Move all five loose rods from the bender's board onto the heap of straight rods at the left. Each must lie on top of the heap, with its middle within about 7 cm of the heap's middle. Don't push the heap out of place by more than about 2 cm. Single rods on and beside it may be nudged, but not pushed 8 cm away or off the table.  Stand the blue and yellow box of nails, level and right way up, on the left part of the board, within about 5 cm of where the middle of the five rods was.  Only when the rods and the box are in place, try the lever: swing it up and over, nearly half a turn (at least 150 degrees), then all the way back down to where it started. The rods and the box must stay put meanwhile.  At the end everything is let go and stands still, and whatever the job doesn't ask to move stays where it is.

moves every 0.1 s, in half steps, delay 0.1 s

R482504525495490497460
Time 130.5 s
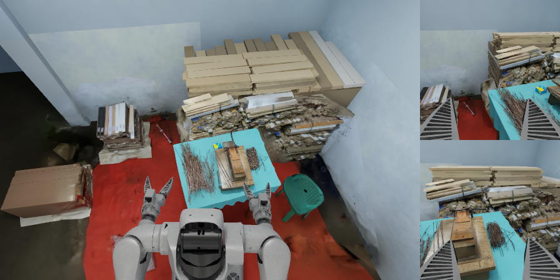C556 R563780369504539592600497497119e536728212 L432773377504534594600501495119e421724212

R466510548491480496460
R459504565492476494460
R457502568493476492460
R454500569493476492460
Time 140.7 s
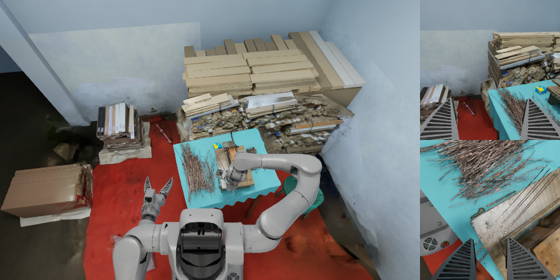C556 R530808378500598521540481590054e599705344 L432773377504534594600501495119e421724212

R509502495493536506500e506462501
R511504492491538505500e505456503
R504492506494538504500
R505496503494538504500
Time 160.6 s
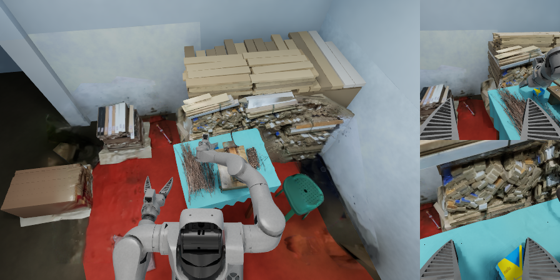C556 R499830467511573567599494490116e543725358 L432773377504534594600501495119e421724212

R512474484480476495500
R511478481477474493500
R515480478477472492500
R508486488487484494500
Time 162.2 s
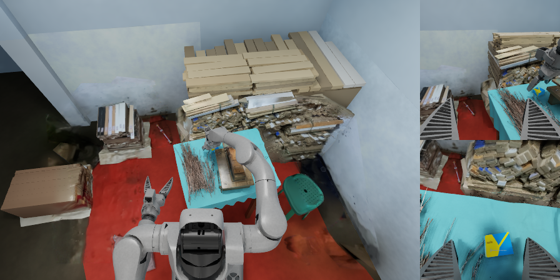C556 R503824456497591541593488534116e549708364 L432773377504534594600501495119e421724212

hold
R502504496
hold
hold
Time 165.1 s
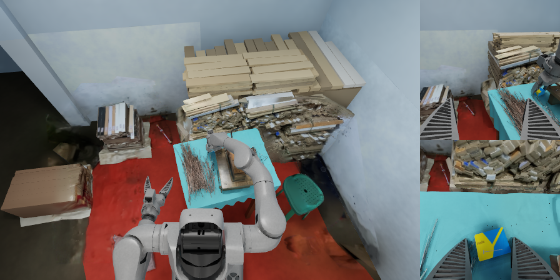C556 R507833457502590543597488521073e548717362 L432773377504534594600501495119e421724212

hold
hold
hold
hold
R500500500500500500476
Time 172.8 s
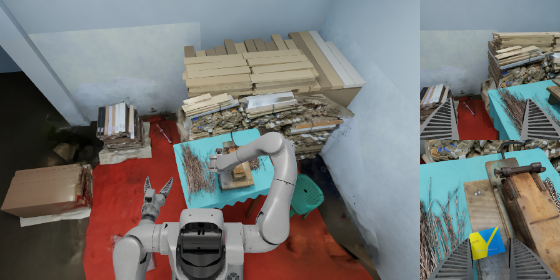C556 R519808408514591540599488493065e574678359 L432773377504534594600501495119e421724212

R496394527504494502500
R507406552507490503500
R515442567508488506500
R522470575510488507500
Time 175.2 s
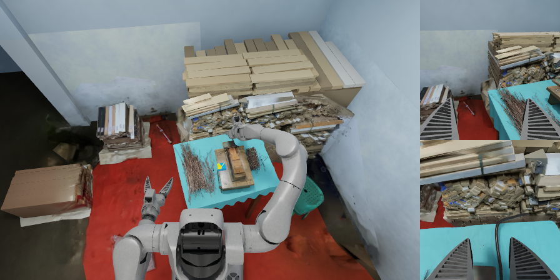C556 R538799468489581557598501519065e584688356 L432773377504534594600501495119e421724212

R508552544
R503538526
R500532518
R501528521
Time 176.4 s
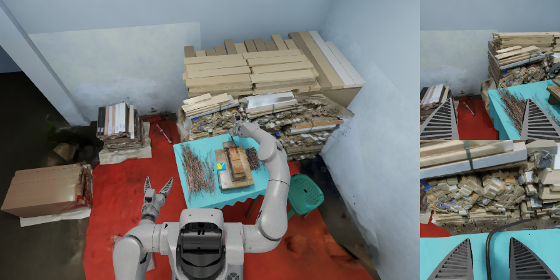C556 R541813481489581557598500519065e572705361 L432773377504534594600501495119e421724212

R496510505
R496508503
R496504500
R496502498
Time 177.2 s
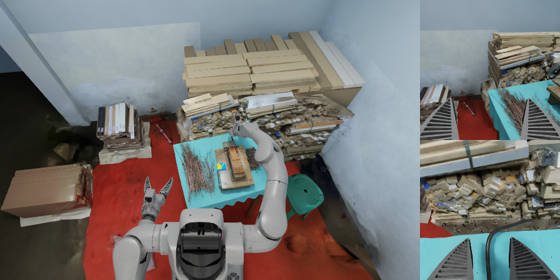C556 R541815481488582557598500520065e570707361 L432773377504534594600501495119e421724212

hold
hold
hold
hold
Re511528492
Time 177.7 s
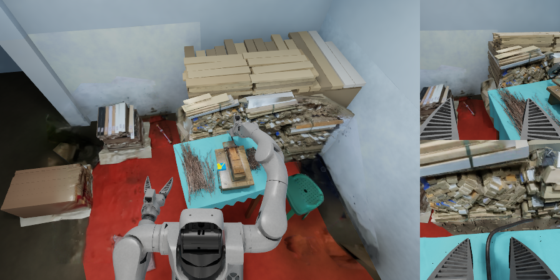C556 R541814482489582557598500520065e570708361 L432773377504534594600501495119e421724212

Re512556484
R521522488e509572480
R526528483e499578478
R546536477494506495500e490582475
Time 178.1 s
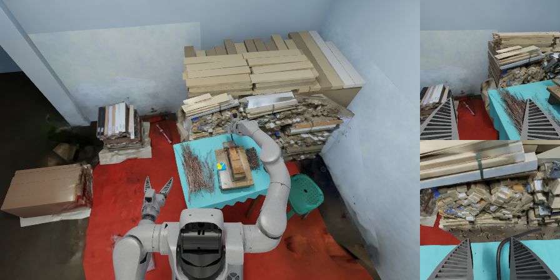C556 R532807486483579559597503523065e568716359 L432773377504534594600501495119e421724212

R570554469491508491500e481584474
R578558466491508491500e471582473
R584560467492510489500e458576476
R586560467490510489500e457564478
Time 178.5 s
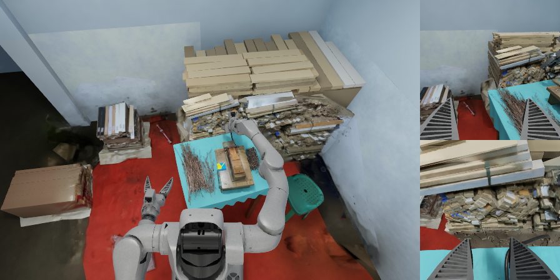C556 R529806486481578560597504525065e562726357 L432773377504534594600501495119e421724212

R591562465489512490500e473544483
R592564464487512490500
R598556471490512489500
R603540482493514488500
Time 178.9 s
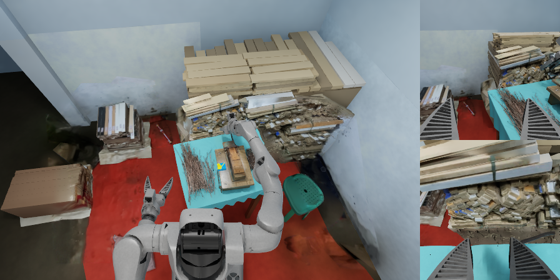C556 R527810484480579558596505526065e557731356 L432773377504534594600501495119e421724212

R607536484495514487500
R607536484495514487500
R607536484494514489500
R572526487495510491500
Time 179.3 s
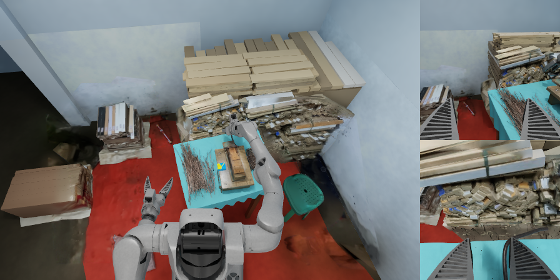C556 R535813483485580557597503522065e558732355 L432773377504534594600501495119e421724212

R545514494498506495500
R526506497
R513502500
R506500501
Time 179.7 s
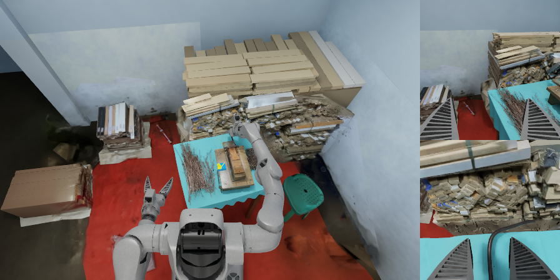C556 R540814482488581557598501520065e559733355 L432773377504534594600501495119e421724212

hold
hold
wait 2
R500520496500500500471
R500540491500500500471
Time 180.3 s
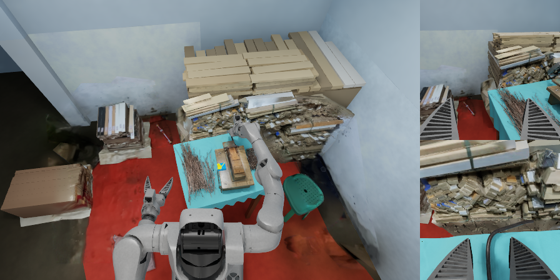C556 R541815481488581557598500520048e558733355 L432773377504534594600501495119e421724212

R496532494499500502488
R494530495
R495528497
R495530497
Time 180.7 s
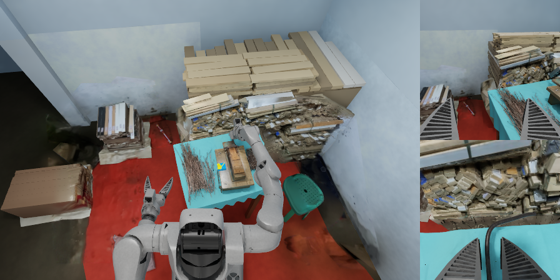C556 R541822480488582556598501519034e557735354 L432773377504534594600501495119e421724212

R496520498
R496516500
R495514502
R495516502
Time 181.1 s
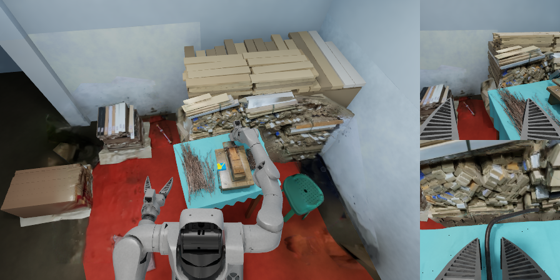C556 R541826479488582556598501519034e556736353 L432773377504534594600501495119e421724212

R495512502
R495510502
R496508505
R495510502
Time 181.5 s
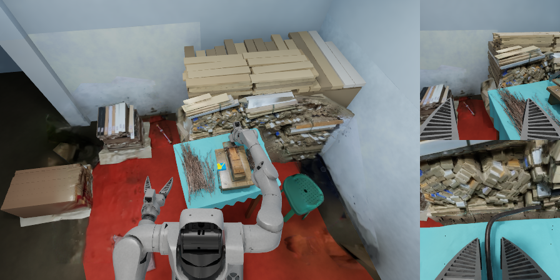C556 R541829479488582556598501519034e555736353 L432773377504534594600501495119e421724212

R496506505
R496502505
R496498505
R495494506
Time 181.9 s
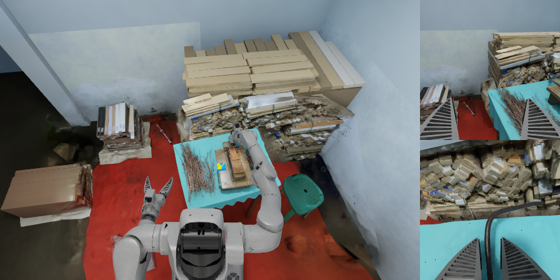C556 R541830479488582556598501519034e554736353 L432773377504534594600501495119e421724212

R495494506
R496494505
R498496504
hold
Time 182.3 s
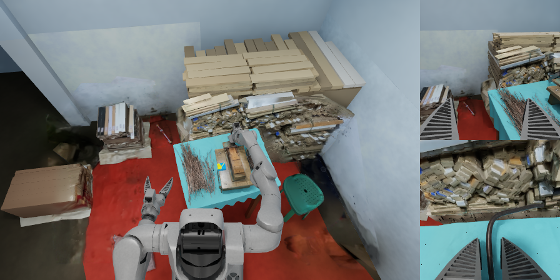C556 R540829480488582557598501520034e554736353 L432773377504534594600501495119e421724212

hold
hold
hold
R497500501500498500495
R496500500500498500495
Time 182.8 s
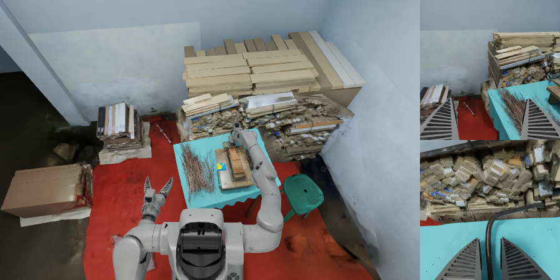C556 R540830479487582556598501520033e554736353 L432773377504534594600501495119e421724212

R500498500501500498492
R500498500501500498492
R502504496500500500492
R502504496499500502492
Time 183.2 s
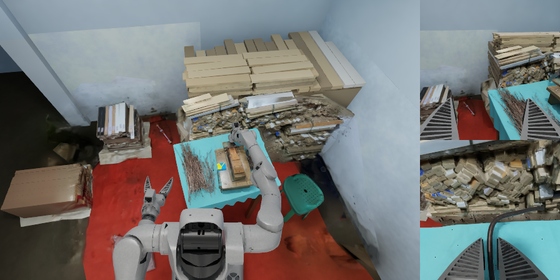C556 R540829480488581557598500520020e554737353 L432773377504534594600501495119e421724212

R500504496499500502492
R496502498500500500493
R496500498500500500495
R498500499500500500495
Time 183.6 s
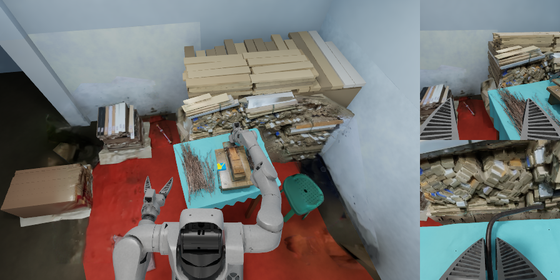C556 R540829480488581557598500520017e556738352 L432773377504534594600501495119e421724212

R495462520516500503506
R489422541531500505500
R497402545539500507500
R502396538540500508500
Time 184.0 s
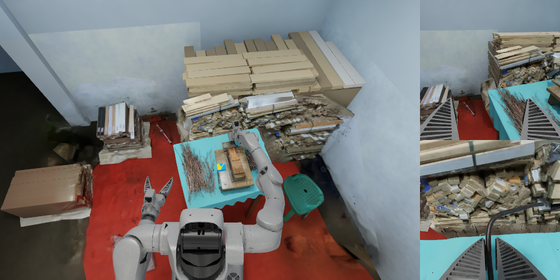C556 R538817485485571569598501521017e564743346 L432773377504534594600501495119e421724212

R504390524540500508500
R507386514541500506500
R509388500541502506500
R511388490540502508500
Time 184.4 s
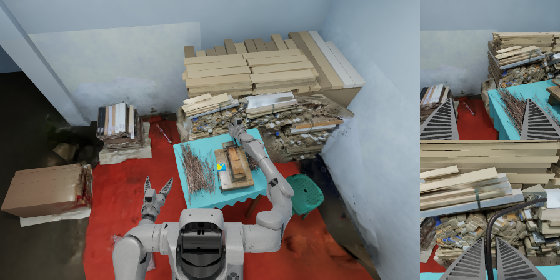C556 R538795489481548586598501521017e576751334 L432773377504534594600501495119e421724212

R514390475540500508500
R515392463540500505500
R517398449540502505500
R518404438539502507500
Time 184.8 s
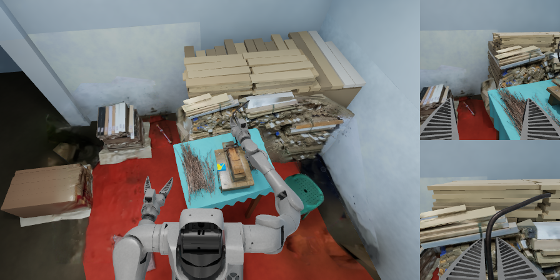C556 R539774482479523595598500522017e585756320 L432773377504534594600501495119e421724212

R520414423536502508500
R522422415537502506500
R519444418532500506500
R518460424526500506500
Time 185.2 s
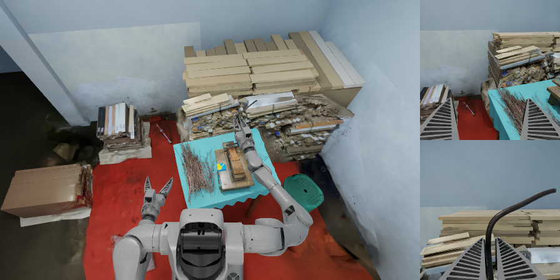C556 R543758467479497598598500521017e591758304 L432773377504534594600501495119e421724212

R516468428524500505500
R510484456514500502500
R510490454512502503500
R513488440516502503500
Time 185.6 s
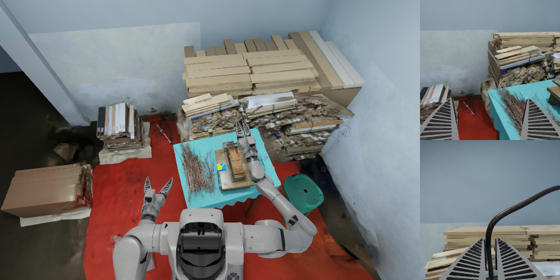C556 R545753457479485597598499521017e593759294 L432773377504534594600501495119e421724212

R515488425518500504500
R510496451510500502500
R510504451510500502500
R514506438516500503500
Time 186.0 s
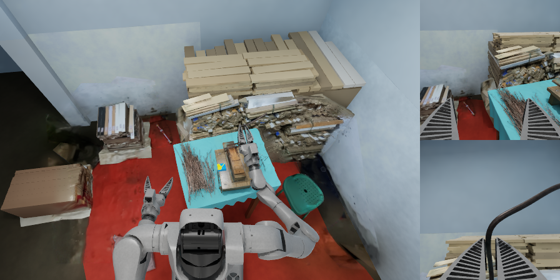C556 R547751446480474595598499521017e594760286 L432773377504534594600501495119e421724212

R516508424518500504500
R511510452510500502500
R510516454510502502500
R512522442514502502500
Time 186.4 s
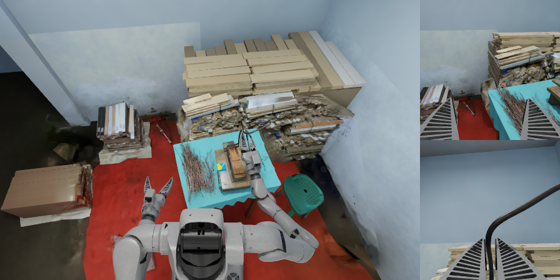C556 R549751435480464591598498521016e591761280 L432773377504534594600501495119e421724212

R514526433515500505500
R510522454509500504500
R509524467507502503500
R508526468507502503500
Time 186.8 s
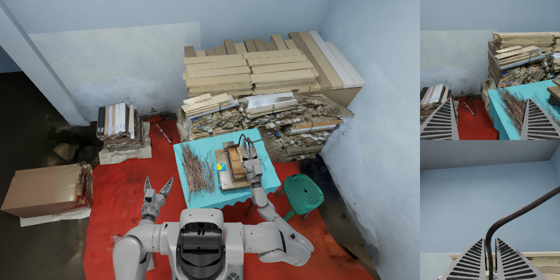C556 R551754424481455587598498521016e586764277 L432773377504534594600501495119e421724212

R507526470505500503500
R507524477504500502500
R504522482502502501500
R504520486502502501500
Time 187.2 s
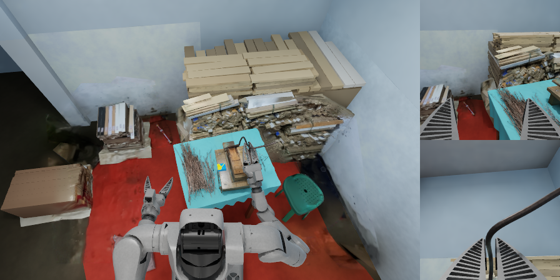C556 R552756419482451585598499521016e582766277 L432773377504534594600501495119e421724212

R502518490
R503518493502500501500
R503516493e478510499
R503516495e478510496
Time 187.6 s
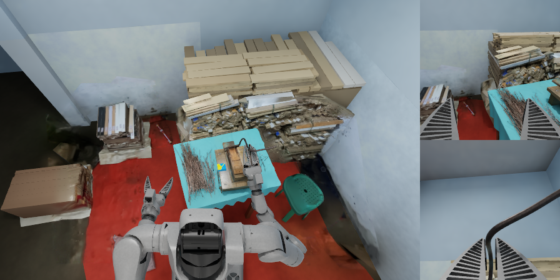C556 R553758417481448584598499521016e580768277 L432773377504534594600501495119e421724212

R503516493500502500500
R503516495
R503512499
R501508503
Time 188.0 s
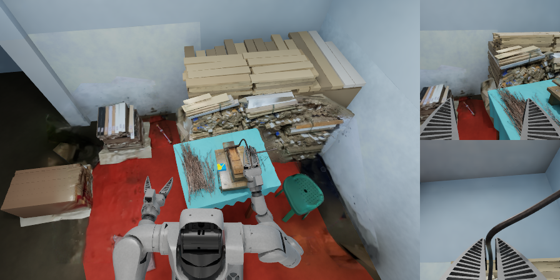C556 R553759415482447583598499521016e577769276 L432773377504534594600501495119e421724212

R500508504
R500508504
R501508503
R501508503
R500508504
R500508504
R495494529490500498500
R490480555484500497500
R486474567480500495500
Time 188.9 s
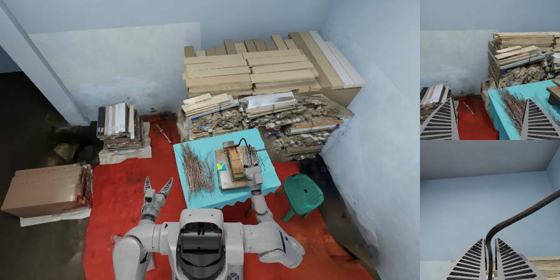C556 R552757420482452586598499521016e580767276 L432773377504534594600501495119e421724212

R492484540486500496500
R491488542486500496500
R490486559484500497500
R486484573480500495500
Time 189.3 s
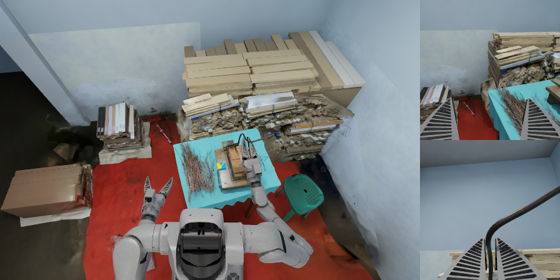C556 R550753431481461590598500521016e587764277 L432773377504534594600501495119e421724212

R490490549486502496500
R492498549488502497500
R488500563484500497500
R487502575480500495500
